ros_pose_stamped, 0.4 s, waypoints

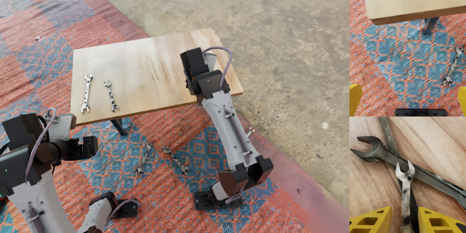R 394 -182 311, 64 -25 -73, -37 -93 0, 24. L 187 258 309, 49 -1 -87, -3 -100 -1, 94. Camera -39 -49 876, 46 -2 -89, -9 -100 -2
right_pose: {position: {x: 0.3940, y: -0.1818, z: 0.3107}, orientation: {x: 0.913, y: -0.175, z: 0.363, w: 0.068}}
right_gripper: {position: 0.0244}
left_pose: {position: {x: 0.1866, y: 0.2577, z: 0.3089}, orientation: {x: 0.968, y: -0.013, z: 0.252, w: 0.000}}
left_gripper: {position: 0.0940}

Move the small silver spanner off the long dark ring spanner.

right_pose: {position: {x: 0.3934, y: -0.1814, z: 0.3069}, orientation: {x: 0.914, y: -0.174, z: 0.360, w: 0.072}}
right_gripper: {position: 0.0210}
